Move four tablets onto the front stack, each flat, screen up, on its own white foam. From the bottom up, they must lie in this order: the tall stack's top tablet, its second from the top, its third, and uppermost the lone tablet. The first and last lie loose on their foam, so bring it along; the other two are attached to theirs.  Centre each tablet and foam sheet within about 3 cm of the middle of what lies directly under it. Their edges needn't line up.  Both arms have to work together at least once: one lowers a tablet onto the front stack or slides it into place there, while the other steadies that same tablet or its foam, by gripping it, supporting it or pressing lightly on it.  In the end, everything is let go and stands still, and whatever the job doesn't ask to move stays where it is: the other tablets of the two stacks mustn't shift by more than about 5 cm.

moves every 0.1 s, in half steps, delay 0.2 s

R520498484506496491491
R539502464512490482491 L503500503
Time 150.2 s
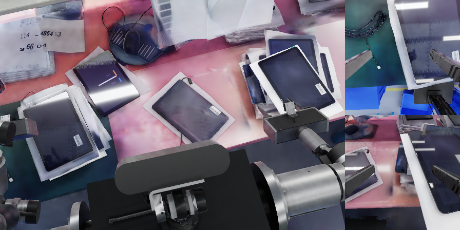C567 R581763374481562576597501523092e624740253 L383764346494596526598500521092e388746288

R557506445516486475480 L503500503
R570502436521486470483
R573506430521486468476
R572508432519484469482
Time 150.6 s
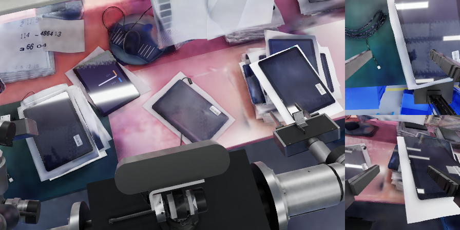C567 R589760366483554583594483530074e633721239 L383764346494596526598500521092e388746288

R564514453521484470482
R556520469521484468487
R541518482521484468491
R528518492521486468495
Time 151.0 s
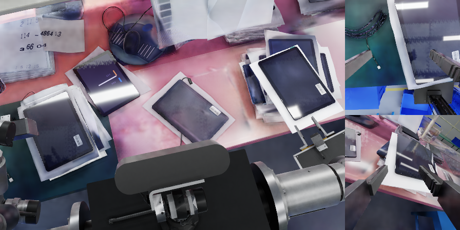C567 R604761355483540590581453536046e637694227 L383764346494596526598500521092e388746288

R525518497523486468495
R525518499523486468500
R526520502523486468495
R526522504523484470500
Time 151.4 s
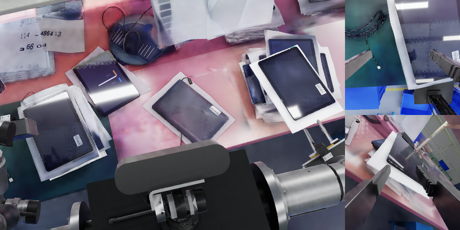C567 R609763355481529594564431534041e635696227 L383764346494596526598500521092e388746288

R525522506523484470495
R525522506523486468500
R525522506523486468495
R525522506523486470500
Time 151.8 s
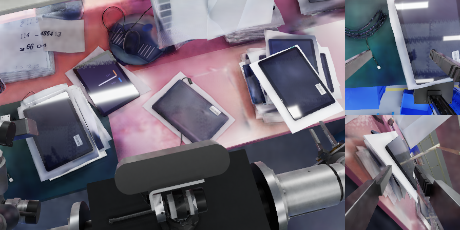C567 R614767356474516595542413526036e634706229 L383764346494596526598500521092e388746288

R525524508521486470495
R525522508523486468500
R525522506523486468495
R525524508523486470500
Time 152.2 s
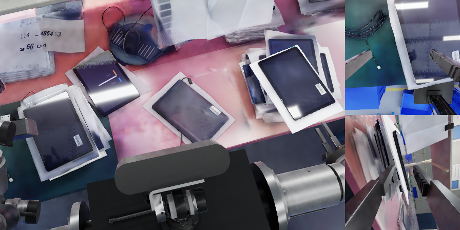C567 R619771357465505594517402512031e634716235 L383764346494596526598500521092e388746288

R516514503512492484500
R506506501
R502506498
R503506497
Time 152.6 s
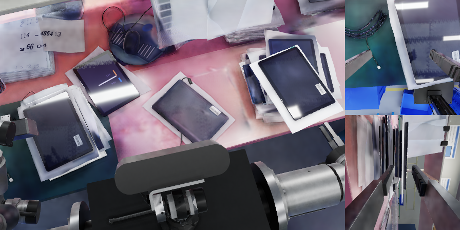C567 R622773359458499591500400499027e636723243 L383764346494596526598500521092e388746288

R503506497
R502506498
R502504498
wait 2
R492500517
R484498535
R479496547
R478496552
R475498556
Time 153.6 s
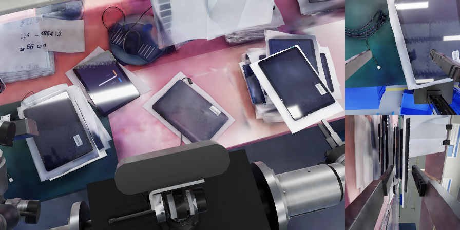C567 R620774365459500591500400500027e636725245 L383764346494596526598500521092e388746288

R473500556
R477498548
R482498543
R491500523500500500473
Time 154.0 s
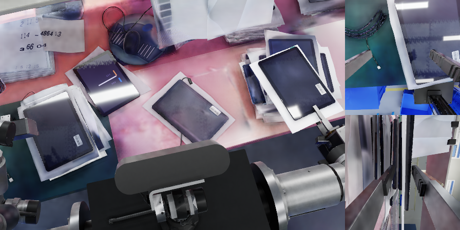C567 R615773375459500591500400500027e636729249 L383764346494596526598500521092e388746288

R497498505500500500473
R500498500500500500484
R500498500500500500489
R500488500500500500489
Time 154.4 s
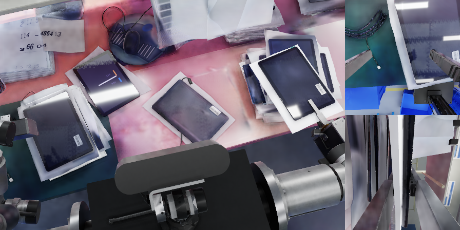C567 R613772379458500591500400500011e637731252 L383764346494596526598500521092e388746288

R500480500500500500489
R500466498
R502452500
R502470500
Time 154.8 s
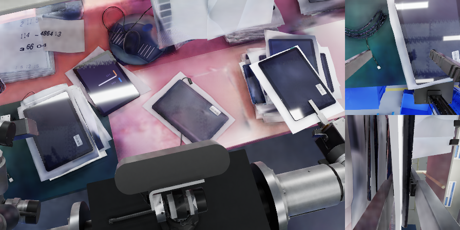C567 R613771379458501591500400501011e638729250 L383764346494596526598500521092e388746288

R500492500
hold
hold
hold
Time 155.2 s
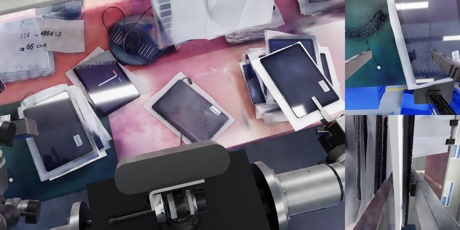C567 R613766379459501591499400501011e639726248 L383764346494596526598500521092e388746288

R475498494500498500490
R449498489500496500490
R416498483500494500490
R392498478500492500490
R379498475500490500490
R374496476502490500490
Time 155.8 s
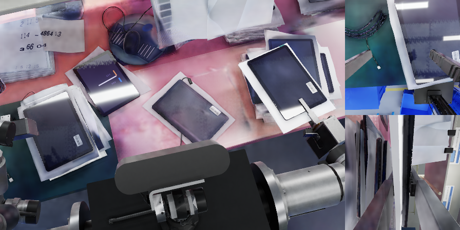C567 R599765376455501589499400501011e636727246 L383764346494596526598500521092e388746288

R372496476502490500490
R374498476500492502490
R372496478500488502490
R369496481500484500490
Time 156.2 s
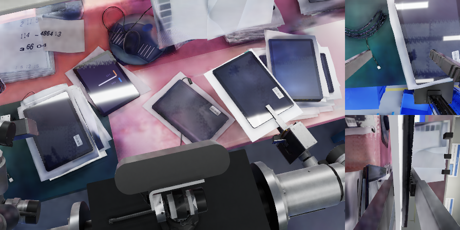C567 R572765371449501586499400501011e629730244 L383764346494596526598500521092e388746288

R371498483500484498490
R371498483500484498490
R371498483498484500490
R371496483498484500490
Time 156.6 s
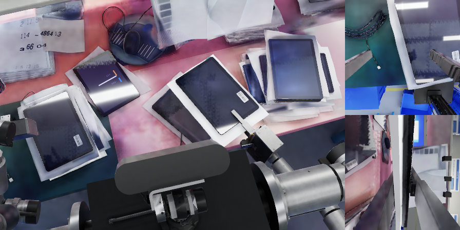C567 R540765366439502579498400501011e623738249 L383764346494596526598500521092e388746288

R369496483500482500490
R369496483502482500490
R369496481500484500490 L501498515509516498484
R368496485500484500490 L499498531515532495484
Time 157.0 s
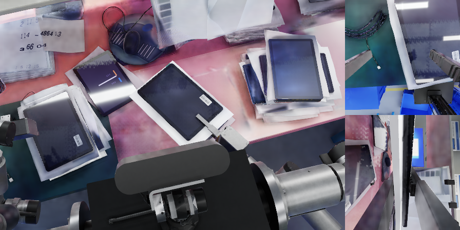C567 R516765363430503572498400502011e619746259 L383764346494596526598500521092e387746288

R370496485500484498490 L498498534517536496477e464500467
R369494483500484500490 L500498535519536496482
R370494485502482500490 L499500533517536496476
R370494485500482500490 L499500533517536496482
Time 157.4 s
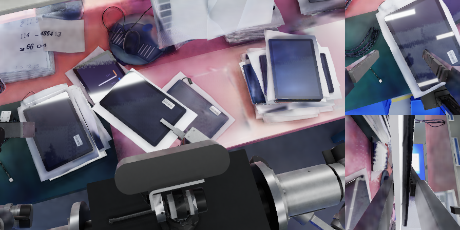C567 R487766359422504563497400503011e610755276 L383763353504593538600496497067e382746283

R370496487500484498490 L498498534519534496476
R369498489500486498490 L498498534517534496482
R369500491497486495490 L499498533517536496476
R366500493497486493490 L501498533517536496481
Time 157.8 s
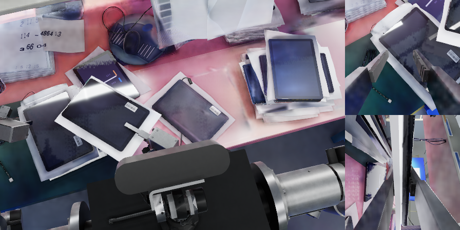C567 R459766356415506553495400503011e594759294 L383763361519586547595496469037e377746278

R372500494497486493490 L500498535518534494476
R379502493497488493490 L498498534518536494482
R406496500499490496490e416468528 L498506518511520498492
R430496495498492498490 L499516504
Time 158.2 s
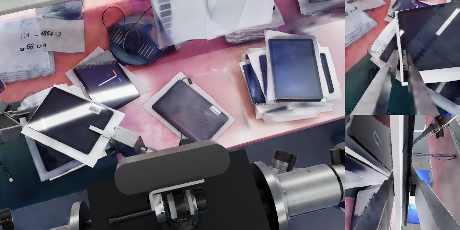C567 R432768355411512544489401505011e573755309 L383763368536579550582498443004e372744276

R464496496 L500514500
R490494498
hold
hold
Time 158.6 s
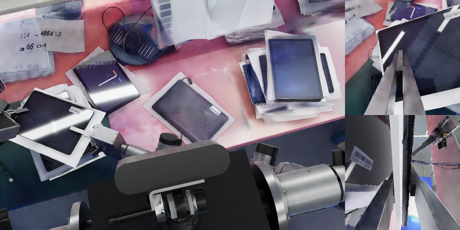C567 R420768355409514540487401506011e561750312 L383765369539577551579500439000e371744275

hold
R496504499498500498490 L500522500
R494512499497500493490 L500544500
R494512499497500493490 L502548498
R496510499 L500542498
R500512500 L500532500
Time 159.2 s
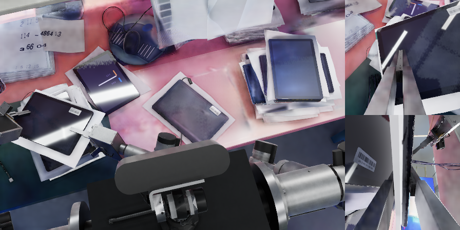C567 R419770355410517540484401507011e560750314 L383771370539577551579500439000e373745273

R502516498501500504490 L500522500
R502520498504500509490e492510445 L500512500
R503522497504500509490 L500510498
R503522495502500509490 L500508498
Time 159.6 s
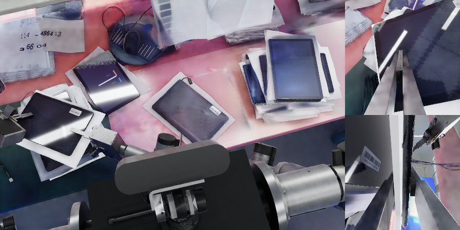C567 R419773355410515540486401505011e559750311 L383776370539576552580501439000e375747271

R503518497502500509490 L500506498
R501514496501500506514 L498506498
R500510498501500504500 L498506500
R500504498502500502508 L498506500
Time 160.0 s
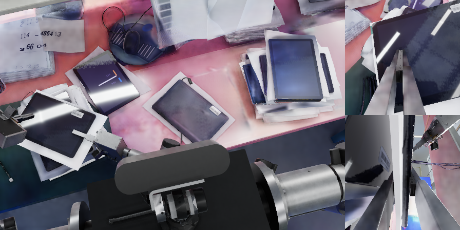C567 R420776355409508540492400503014e555750300 L383777370539576552580500439000e375747271

R503504497 L498504500
R511502496
R518502494
R538502484
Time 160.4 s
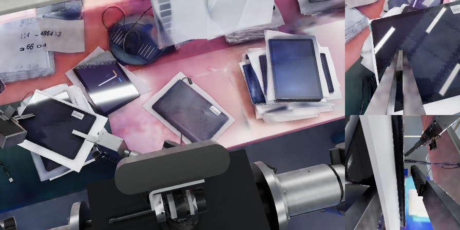C567 R420777354409506540494400502025e555750298 L383778370539576552580500439000e375747271

R555502475
R568506472
R574508469
R566508472
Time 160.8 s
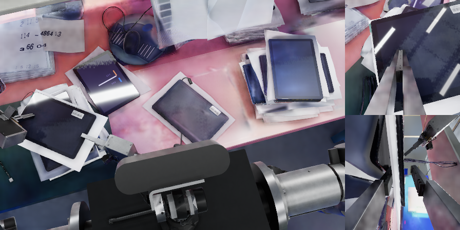C567 R429776350409506540494400502025e566754296 L383778370539576552580500439000e375747271

R557506476
R543500483 L500492498
R532496487 L500480498
R516496493 L500486500
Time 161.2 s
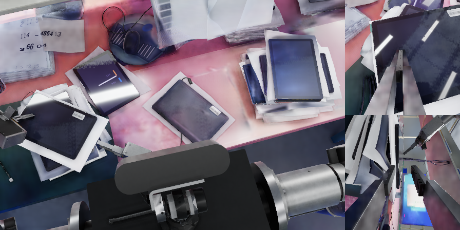C567 R443776344408506540495400502025e580758293 L383778370539577551579500439000e375747271

R506504499 L500496502
R502504500
hold
hold
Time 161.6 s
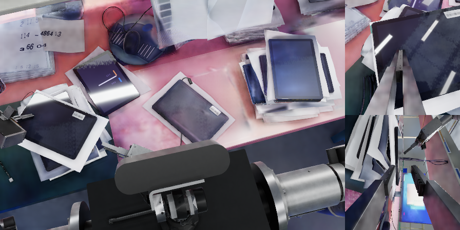C567 R445775343408505540495400502025e585759292 L383777370539577551579500439000e375746271

R524496512498506500500 L500480500
R548488525498512498500 L500462500
R576480537499520496494 L500446502
R598476548497526495494 L500434502
R611476555497528495493 L500440502
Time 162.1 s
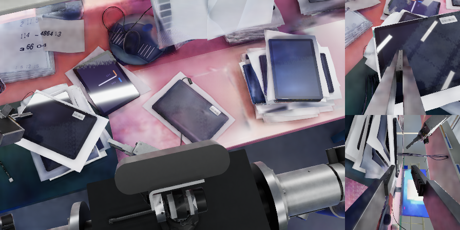C567 R454771348412507548494400503022e590759288 L383770369539577551579499439000e373745274

R616480557497528495495 L500452500
R616484559495530495495 L500476500
R616488559495532495500e537486455 L500494502
R616490559495530495500
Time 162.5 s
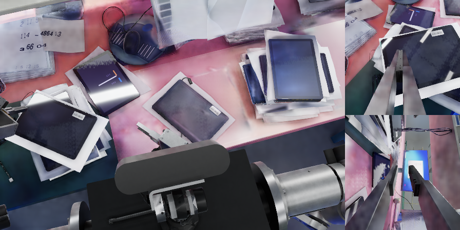C567 R476767359423511563492401507017e600758280 L383760370539577551579500439000e370742277

R616490559495530495500
R616492561495530495495e518486463
R615492563495530495495
R615494564491528496500
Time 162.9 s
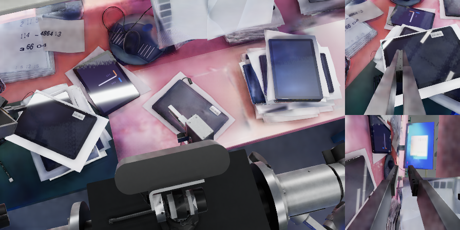C567 R501764372441515579491401513014e607755273 L383759370539577551579500439000e370742278

R612496566489528495500
R611496570479526491500
R608498569469522491500
R607496573469522491500
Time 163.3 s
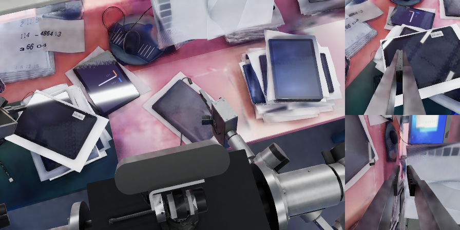C567 R526763386460525588491403524011e612754274 L383759370539577551579500439000e370742278

R606498575469522491500
R606500577467522493500
R604500576467524493500
R601500578467524491490
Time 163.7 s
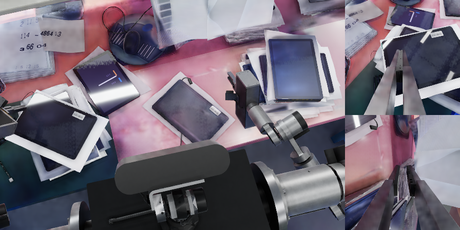C567 R550763402478549584491413548011e615755294 L383759370539577551579500439000e370742278

R601502578467524491490
R601504580474516496500
R599504581480508500500
R601510582480508498500
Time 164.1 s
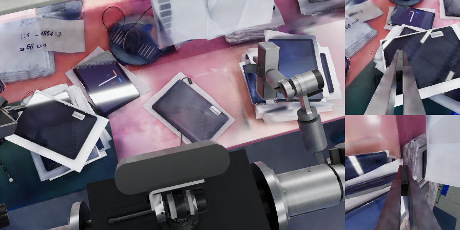C567 R573764419495569572495427569000e611752318 L383759370539577551579500439000e370742278

R601512582482506500500
R595514579484506500500
R589512577484506500500
R567508560486504499500
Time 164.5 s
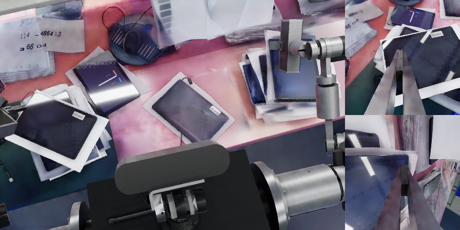C567 R597768439500580560499440580000e616742335 L383759370539577551579500439000e370742278

R550504542490504500500
R526502522
R507500506
hold
